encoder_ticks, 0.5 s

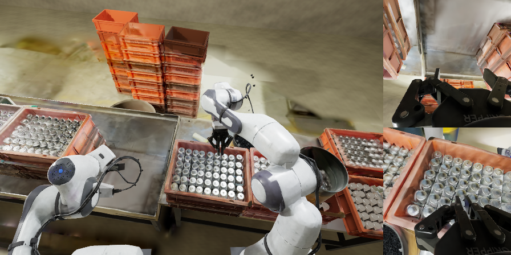R joints 3 20 14 -85 5 66 9, 449 -147 304, -64 -5 -77, -14 99 5, 14. L joints 1 -64 8 -161 6 127 3, 348 359 362, 49 0 -87, 1 100 1, 88. Camera -42 33 1126, 62 -3 -78, -2 -100 3
2080,2272,2212,1077,2101,2796,2153,14,2059,1317,2143,213,2119,3490,2086,88

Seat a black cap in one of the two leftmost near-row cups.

2101,2217,2211,953,2258,2880,2377,0,2059,1317,2143,213,2119,3490,2086,88
